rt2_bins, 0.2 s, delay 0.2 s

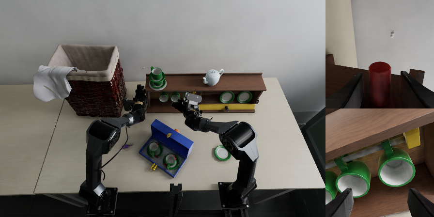R 446 -111 139, 86 5 -51, -15 -92 -36, 62. L 525 117 153, 95 -5 -30, 30 2 95, 42. Camera -158 4 998, 55 0 -83, -3 -100 -3

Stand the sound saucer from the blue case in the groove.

0 98 104 118 123 162 149 49 111 129 133 128 128 127 143
